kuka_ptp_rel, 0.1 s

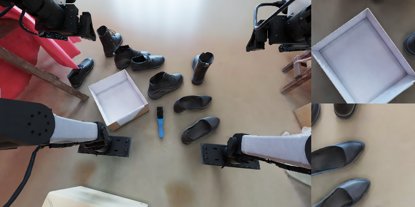R joints -8 76 93 -82 -4 -9, 276 -274 438, 42 2 -91, 3 -100 -1, 94. L joints 12 77 98 -85 6 10, 272 293 458, 45 -1 -89, 1 -100 2, 94. Camera -77 14 714, 46 7 -89, 9 -100 -3

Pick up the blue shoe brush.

R: PTP_REL {A1 4.54, A2 -0.42, A3 -3.25, A4 1.96, A5 1.61, A6 4.58}
